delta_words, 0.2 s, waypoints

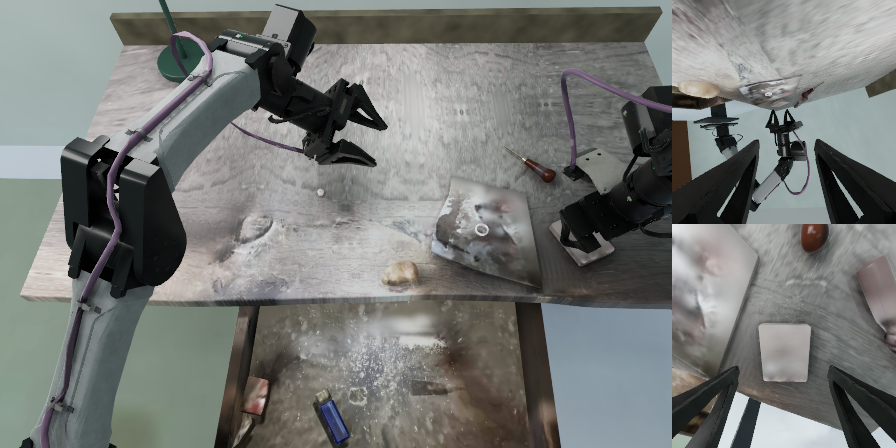R 357 622 346, -6 99 15, 91 -1 41, 88. L 30 534 449, 83 55 -13, 29 -22 93, 56. Camera 672, -4 86 50, 100 5 0

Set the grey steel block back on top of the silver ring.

R down 5 away 5 tipaway 2 tipleft 1 open 1 L tipaway 0 open 1
